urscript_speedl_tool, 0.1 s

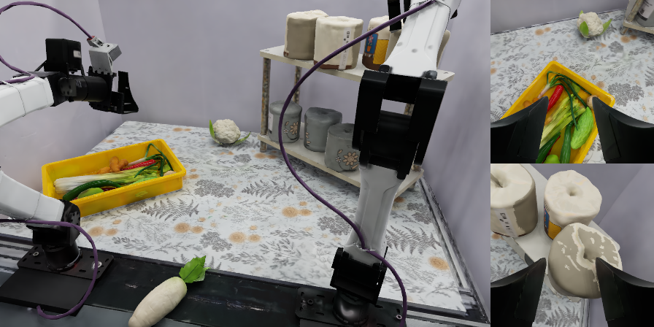R 346 114 768, 13 28 95, 98 -21 -7, 66. L -316 332 855, 43 33 84, 89 0 -45, 60. Camera 597, 0 52 86, 100 0 0

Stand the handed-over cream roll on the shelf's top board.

speedl(in_tool([0.023, 0.003, -0.013, -0.04, 0.14, 0.02]), a=5) # right
rq_move(69) # right
speedl(in_tool([0.000, 0.000, 0.000, 0.00, 0.00, 0.00]), a=5) # left
rq_move(87) # left
